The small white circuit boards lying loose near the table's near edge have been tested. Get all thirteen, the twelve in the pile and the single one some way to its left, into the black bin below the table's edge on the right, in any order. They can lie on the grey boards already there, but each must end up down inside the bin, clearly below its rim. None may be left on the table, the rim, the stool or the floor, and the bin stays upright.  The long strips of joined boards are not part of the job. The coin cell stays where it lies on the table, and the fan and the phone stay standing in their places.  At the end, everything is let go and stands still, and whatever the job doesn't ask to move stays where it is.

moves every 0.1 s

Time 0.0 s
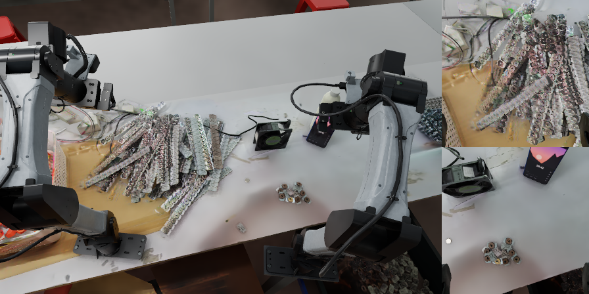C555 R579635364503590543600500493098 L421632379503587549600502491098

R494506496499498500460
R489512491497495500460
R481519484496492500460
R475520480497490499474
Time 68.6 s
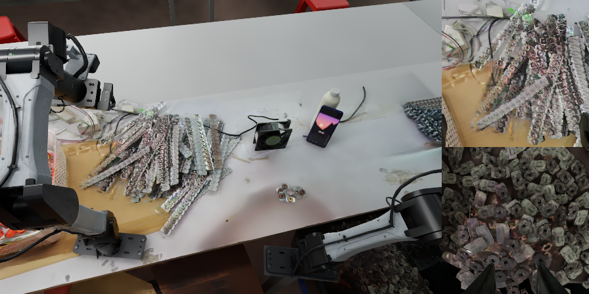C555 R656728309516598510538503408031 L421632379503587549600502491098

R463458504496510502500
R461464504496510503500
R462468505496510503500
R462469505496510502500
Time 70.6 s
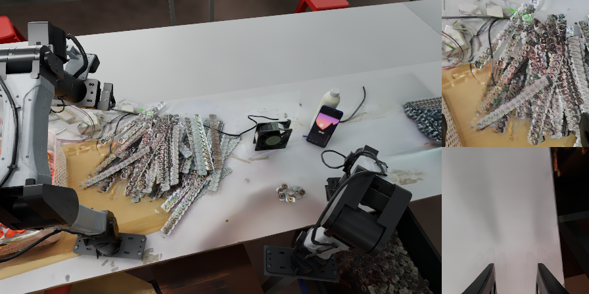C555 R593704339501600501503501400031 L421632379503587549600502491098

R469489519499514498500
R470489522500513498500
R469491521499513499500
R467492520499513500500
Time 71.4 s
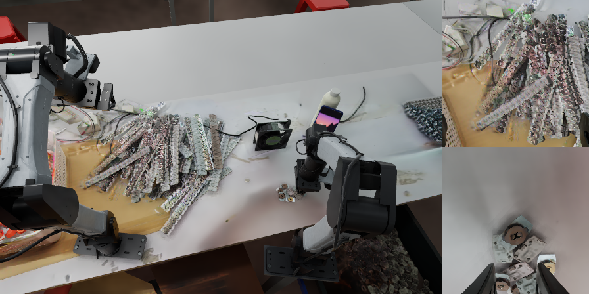C555 R570703353498600500488500401031 L421632379503587549600502491098

R482493510500508499500
R485493509500506499500
R491493506500505499500
R493493505500504499500
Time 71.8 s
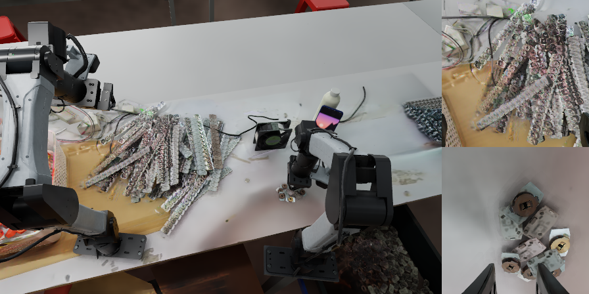C555 R565702356497600500483499401031 L421632379503587549600502491098

R494493504500503498500
R493493504
R493493504
R494494504
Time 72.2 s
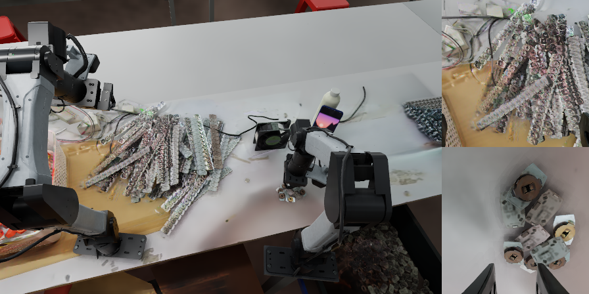C555 R562702357496600500482499402031 L421632379503587549600502491098

R496494504
R498494503500501498500
R500493502
R501493502
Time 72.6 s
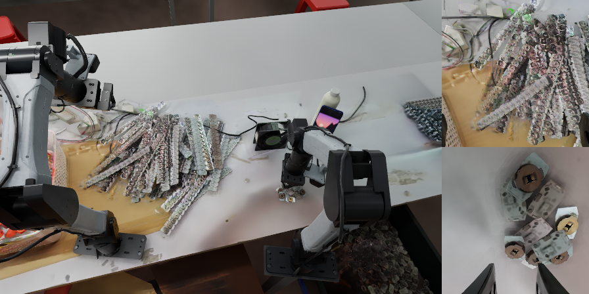C555 R561703358496600500481499402031 L421632379503587549600502491098

R501493502
R501493502
R501493501
R502494501
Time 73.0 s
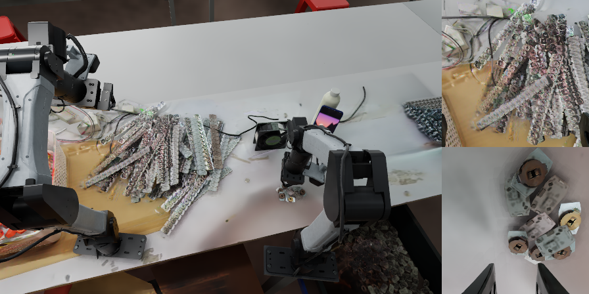C555 R560702358496600500481500402031 L421632379503587549600502491098

R503496499
R504498498
R503499499
R502499500
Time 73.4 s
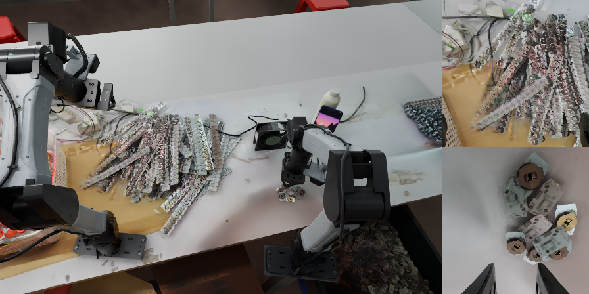C555 R561701358498600499481499402031 L421632379503587549600502491098

hold
hold
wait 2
R498507501501498501500
R497516502501496501500
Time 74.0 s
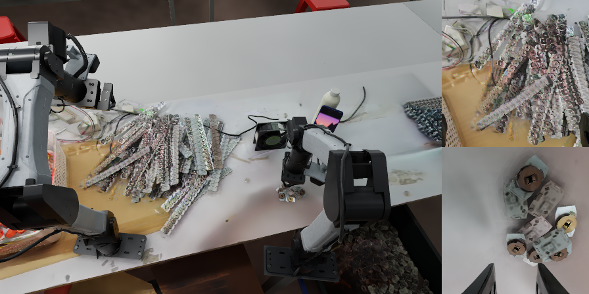C555 R561701358498600500481499402031 L421632379503587549600502491098

R497521502501495501500
R497524501500495500500
R498520501499495500500
R498514501499496500500
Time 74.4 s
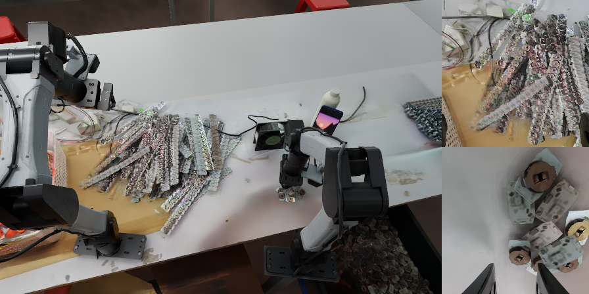C555 R560705359498600500483500401031 L421632379503587549600502491098

R499510500
R500509498
R500509498
R501509497
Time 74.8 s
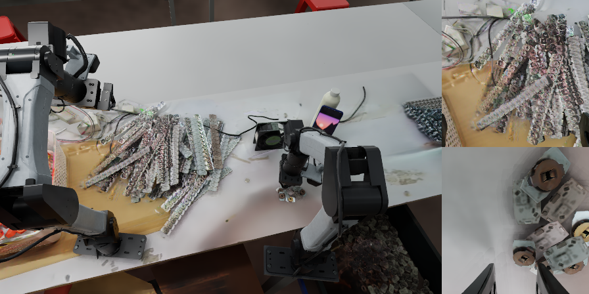C555 R560706359498600501485501401031 L421632379503587549600502491098

R500511497
R500511497
R500510500
R500509501
